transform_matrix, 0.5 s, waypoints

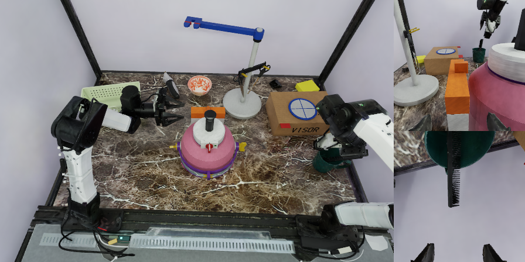R 209 -465 208, 15 -67 -73, 96 -7 26, 50. L 366 114 165, 1 -100 0, -100 -1 -1, 55. Camera -198 36 863, 56 2 -83, 4 -100 0
right matrix: 0.224 0.963 0.147 0.209 0.737 -0.069 -0.672 -0.465 -0.637 0.259 -0.726 0.208; gripper: 0.050
left matrix: -0.005 -1.000 0.013 0.366 -0.002 -0.013 -1.000 0.114 1.000 -0.005 -0.002 0.165; gripper: 0.055

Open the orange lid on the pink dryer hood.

right matrix: 0.224 0.963 0.147 0.209 0.737 -0.069 -0.673 -0.465 -0.638 0.259 -0.725 0.208
left matrix: 0.017 -0.999 0.031 0.367 -0.008 -0.031 -0.999 0.101 1.000 0.017 -0.009 0.162; gripper: 0.054
